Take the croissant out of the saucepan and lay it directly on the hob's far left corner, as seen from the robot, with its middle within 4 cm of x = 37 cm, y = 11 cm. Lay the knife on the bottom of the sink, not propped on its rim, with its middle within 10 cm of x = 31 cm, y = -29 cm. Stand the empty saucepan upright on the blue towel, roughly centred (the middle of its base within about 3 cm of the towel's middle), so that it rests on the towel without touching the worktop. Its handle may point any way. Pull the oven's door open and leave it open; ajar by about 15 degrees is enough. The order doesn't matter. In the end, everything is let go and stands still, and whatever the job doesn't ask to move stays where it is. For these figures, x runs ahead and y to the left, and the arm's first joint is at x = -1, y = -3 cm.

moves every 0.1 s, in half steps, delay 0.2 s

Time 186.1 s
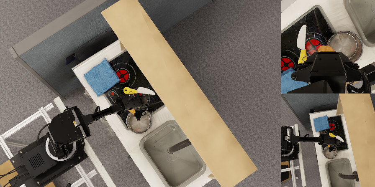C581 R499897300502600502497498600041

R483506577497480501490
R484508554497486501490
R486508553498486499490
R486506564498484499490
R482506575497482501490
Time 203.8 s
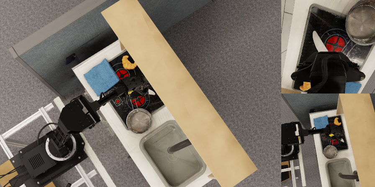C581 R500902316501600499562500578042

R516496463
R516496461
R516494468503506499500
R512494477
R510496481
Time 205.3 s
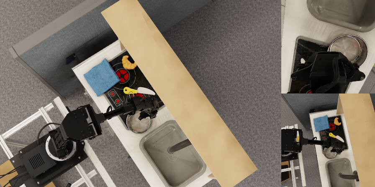C581 R508902297501600499565500576037

R502494501
R502494501
R502496501
hold
hold
hold
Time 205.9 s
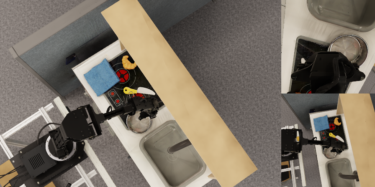C581 R509902297501600499566499575037

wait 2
R500510500
R500520500
R498536499
R496548498
R494544498
R494530498
R498514499499500502463
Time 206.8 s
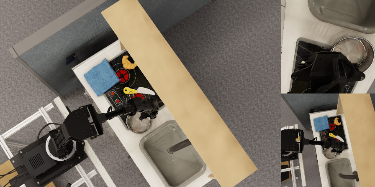C581 R509907297504600501566497575037

R498508499499500502463
R496508498499500502479
R496508498499500502495
R498508499499500502495
R498506499499500502495
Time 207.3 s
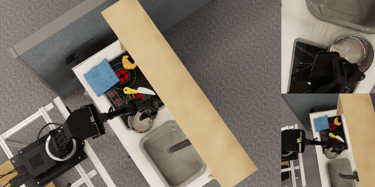C581 R509909297504600501566497575007

R498494499
R498482499
R498462499
R500440500
R504444502
R506452502
R506470500
R506480502
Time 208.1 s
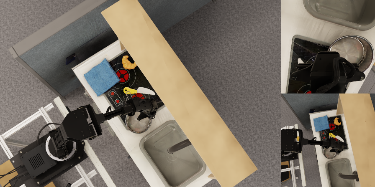C581 R507904297499600499566501575006

R504486502
R504486502
R504486500
R504486500
R504490502
R503494499
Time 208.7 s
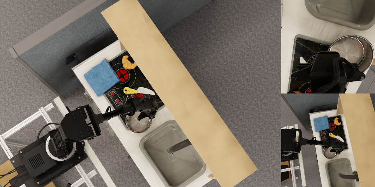C581 R507901297500600500566500575006

hold
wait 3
R490496513
R481496525
R465496542
R450498557
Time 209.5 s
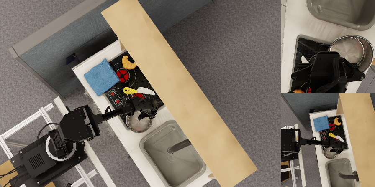C581 R508900297502600500566499575006

R448496561
R447500558
R448502556
R445504559
R461504540
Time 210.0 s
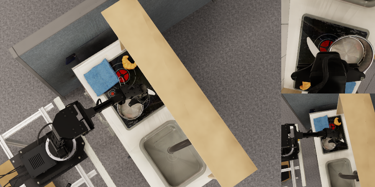C581 R499897311503600502567497574006

R462506538
R454506548
R445506557
R460508539
R463510536
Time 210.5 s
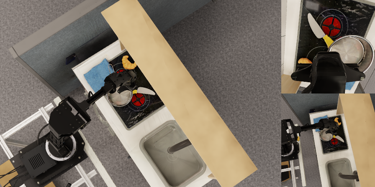C581 R488897323502600503568496574006

R455512546
R446514551495496502495
R463510536496494500495
R473520528
R476528527
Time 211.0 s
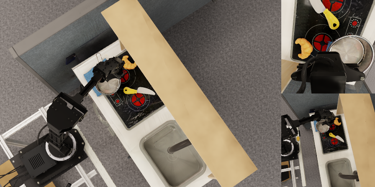C581 R477898334501600503567497574006

R473530528
R477526525
R487516514
R492518508
R495522507
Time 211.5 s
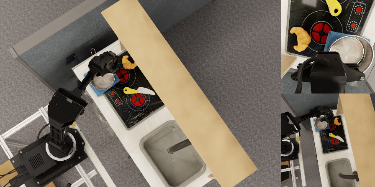C581 R472902339500600500567500574006

R493524506
R494522504
R494522504
R492520503
R493518501
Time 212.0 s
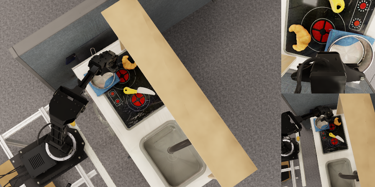C581 R472905340500600501567499574006

R494518500
R496514500498498499525
R496512500498498499525
R496512500498498499517
R494512500
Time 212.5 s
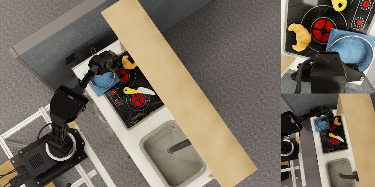C581 R472907341501600502567498574020

R494510500
R496510500
R496508500
R498504499
hold
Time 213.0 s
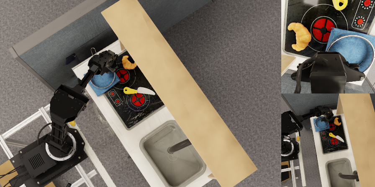C581 R472907341501600502566498575029

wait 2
R500488500
R500474500
R507458490500496500500
R514448482499490497500
R530460469500482494505
R541482459499474491505
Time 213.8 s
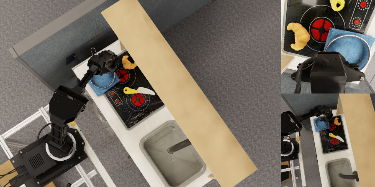C581 R471905340501600500565500576029

R550496449498472490506
R549504445496472490500
R546506448496474490506
R539504454497478492500
R531502463498484495500
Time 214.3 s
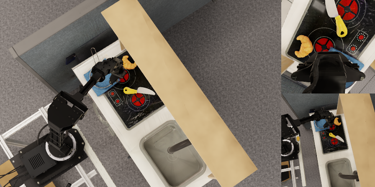C581 R481901331510599499541497591038

R524502469497488497500
R522500473498488495500
R519500475497490497500
R516498478499494497500
R515500480499494497500
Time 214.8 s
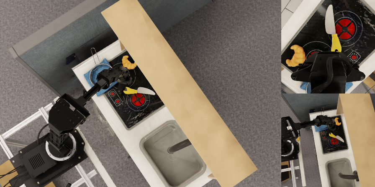C581 R487903325515599499526497596041

R512498481499496497500
R513498484499496497500
R513498484499494497500
R511498483499496497500
R507498488
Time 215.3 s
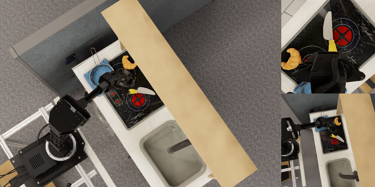C581 R490903321517598498519498598041

R504496491
R505496493
R505496493
R505496493
R502496494
R502498496
hold
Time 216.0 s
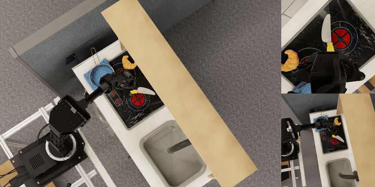C581 R492903320518598498517499598041

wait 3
R501506498
R500514500
R501530498
R500542496
R498544495
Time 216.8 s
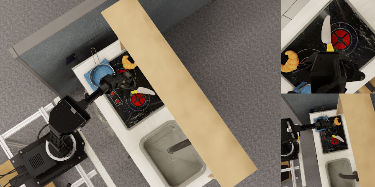C581 R492904320520598500517497599041

R497542497
R498528499
R496518498
R496510498499500502460
R499508497499500502460
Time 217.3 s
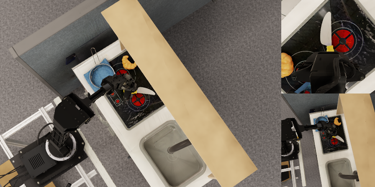C581 R492911320520598500515497599041

R498508499499502502474
R498508499499502502476
R498506499499500502476
R498506499499502502476
R499496497
R499482497
R502458496
R504438495
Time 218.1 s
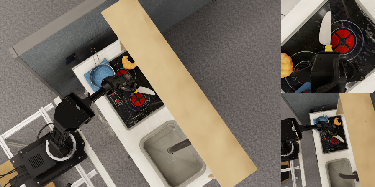C581 R492911320520598500515497599025

R504442500
R503454503
R502474505
R502486505
R500490504
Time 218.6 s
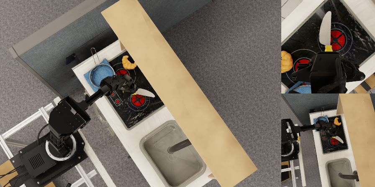C581 R492904317518598496516501599025

R500490504
R500490504
R500490504
R500492504
R501496503
hold
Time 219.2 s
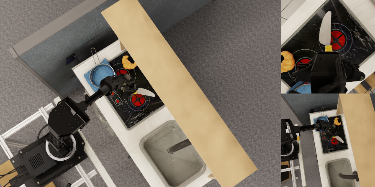C581 R492903317518598497517500599025

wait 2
R504498486500498500490
R508498475
R517500451500496500490
R521500435500494500490
R520502437501498498490
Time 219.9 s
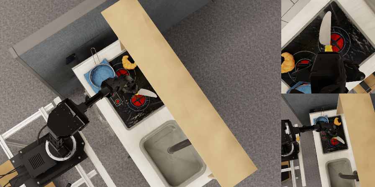C581 R494901315519598498514499599025

R521502439501498498490
R522502433500494500490
R524502428500496500490
R514502456
R512506457501500498490
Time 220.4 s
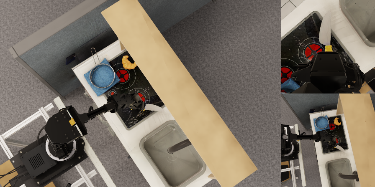C581 R500900298519598498507500600025

R518510442501494498490
R524510428500496500490
R524514428500498500490
R524520432501496498490
R525522435501496498490
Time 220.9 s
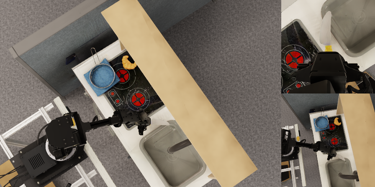C581 R505900284521598500502500600025

R529534436500500496490
R531542442499502491490
R526544448499500493490
R528552460499502493490
R532560470499504491490
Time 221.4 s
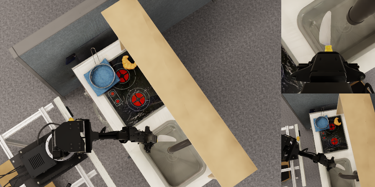C581 R512907269525597500498500600025

R523554481500502494490
R517550490
R515544495
R512542498500502500490
R510534498
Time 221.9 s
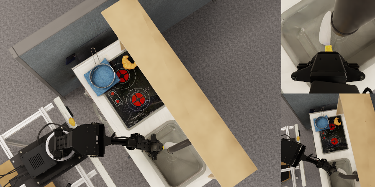C581 R518918264531595501498500600025

R507528499500502500490
R507524499
R504522500
R504520500498502499490
R506520500
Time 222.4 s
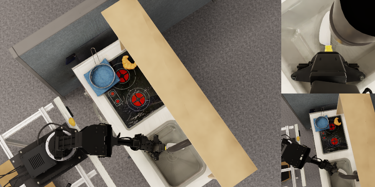C581 R521925263531595500500500600025

R504514502
R502514501
R504516500500500500490
R502512501500500500518
R500508500498500499518
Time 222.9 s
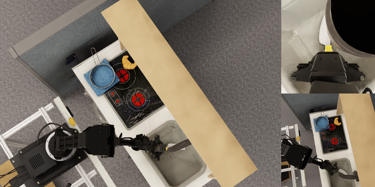C581 R522927263531595500501500600025

R500506500498500499514
R497508501
R497508501
R499508502
R497506501
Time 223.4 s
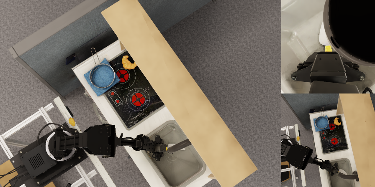C581 R522928263532595500502500600042

hold
hold
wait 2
R494486500
R489472500
R478436501
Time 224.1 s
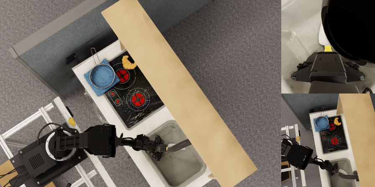C581 R522928263532595500502500600042

R466406503
R460404507498494499500
R454416511497486501500
R445440516494476504500
R442458523491468505500
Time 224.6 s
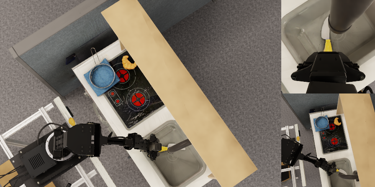C581 R516912263532595499500501600042

R439470531490464509505
R439472531490462509505
R438478533491462507500
R437484532491462507500
R436490534492462510500
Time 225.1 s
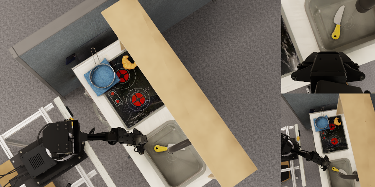C581 R501904269526596499472509596046

R436494534492462510500
R434494533494462508500
R434494533494462508500
R434494533494462508505
R436494534494460508505
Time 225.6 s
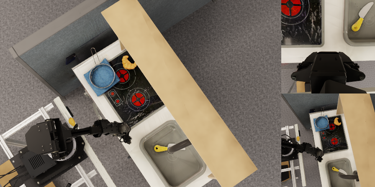C581 R485903277519598499442512580046

R435496531494460508500
R435498531494458508500
R435504531496460509500
R437510532496460509500
R437518530495458511500
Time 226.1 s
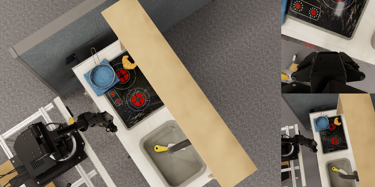C581 R469903286512599499418510556051

R439522531497458512500
R447540528499468508505
R453554524499476508505
R465542511497482507500
R500500500500500500500
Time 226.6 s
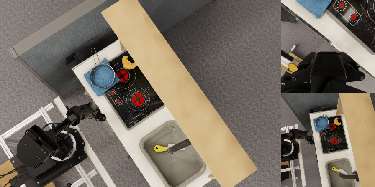C581 R458906293509600501405508529054

R500500500500500500500
R475528498493488510500
R488508497495494507500
R491506496498498506500
R490506498
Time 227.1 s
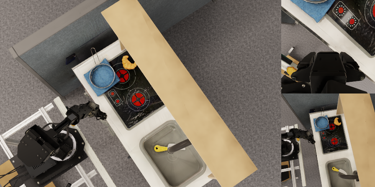C581 R459906295512599503404511527056

R490506498498500506500
R491506496498500506500
R491506496
R491506496
R491506496498500506500
R491506496498500506500
R490500498497500507500
R488494497497498507500
R481486499498498510500
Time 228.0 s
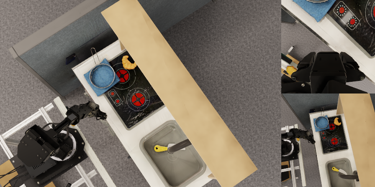C581 R459906295512599503404511525056

R477480499497496512500
R469490502498494510500
R464502502499494508500
R468530504499496508500
R476556501
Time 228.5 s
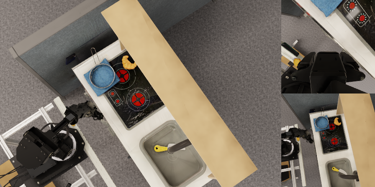C581 R454905294504600498402505520056

R484570497
R485574494496498505500
R487574495496498505500
R488546493496500505500
R489546491496496505500
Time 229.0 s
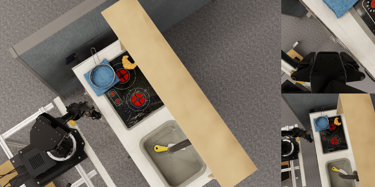C581 R452918295503600500402503518056

R494560498502490501500
R490572492491490501500
R493542491491496501500
R493514495
R500500504
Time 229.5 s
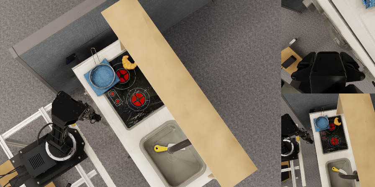C581 R449934293501600496401502510056

R501498507
R502498505
R500498504
R500500504
hold
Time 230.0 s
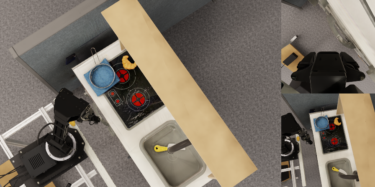C581 R448935292500600494401501511056

hold
hold
hold
R502510501503496499500
R504520500503492497500
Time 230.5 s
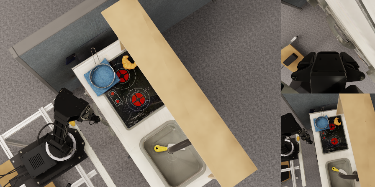C581 R448935293501600495401501511056

R507532503508478497500
R507540499508468497500
R506532496504468495500
R504522495502468494500
R504518500503468493500
